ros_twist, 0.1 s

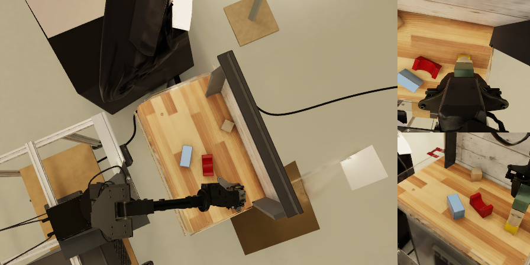R 310 -105 97, 1 0 -100, 15 -99 0, 30. Camera 265 -16 1220, 3 8 -100, 92 -39 0

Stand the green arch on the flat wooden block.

twist: {linear: {x: 0.000, y: 0.000, z: 0.000}, angular: {x: 0.03, y: 0.01, z: 0.01}}
gripper: {position: 0.022}
